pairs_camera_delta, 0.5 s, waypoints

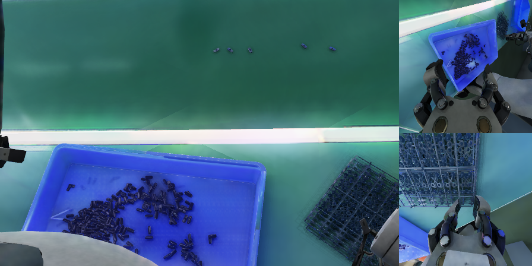R 341 235 776, 27 36 90, 74 51 -43, 32. L -334 39 808, 79 18 59, 60 -1 -80, 85. Camera 858, -12 -53 -84

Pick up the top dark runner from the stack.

R: position x=-21 y=-36 z=-40 rotation rx=+0.5 ry=-2.7 rz=-1.3 grip=-32 | L: position x=+91 y=-26 z=-13 rotation rx=-17.4 ry=+14.3 rz=+1.9 grip=-28
